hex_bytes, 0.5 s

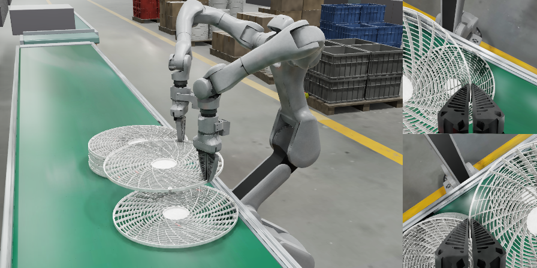R -87 705 1856, -1 100 -1, -24 -1 -97, 6. L 24 710 1484, 0 100 1, 72 1 -69, 6. Camera 873, 0 34 94, 100 0 0

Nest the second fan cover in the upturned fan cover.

A0DAE1855800800800FFF67AB36850800800800FFF
